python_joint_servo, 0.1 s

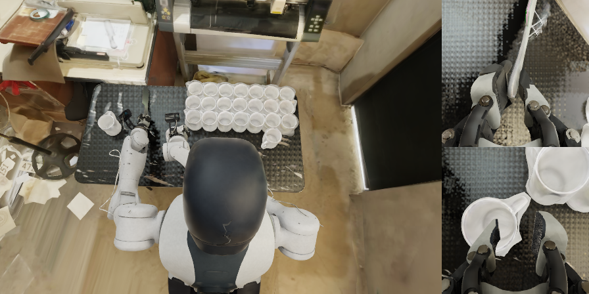R joints -48 -117 33 -59 -89 52 63, 452 212 135, 67 12 -73, 18 -98 0, 39. L joints 72 -62 -83 -71 20 16 -16, 565 431 41, 83 9 -55, 44 -72 53, 7. Camera 30 0 1220, 30 0 -95, 4 -100 1
right.servo_j([-0.839, -2.045, 0.571, -1.037, -1.546, 0.911, 1.101])
right.gripper.move(0.039)
left.servo_j([1.250, -1.075, -1.440, -1.242, 0.357, 0.283, -0.275])
left.gripper.move(0.007)

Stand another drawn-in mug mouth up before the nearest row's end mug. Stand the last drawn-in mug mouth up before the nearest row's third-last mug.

right.servo_j([-0.787, -2.050, 0.527, -0.997, -1.461, 0.956, 1.079])
right.gripper.move(0.040)
left.servo_j([1.243, -1.077, -1.430, -1.224, 0.354, 0.284, -0.292])
left.gripper.move(0.000)
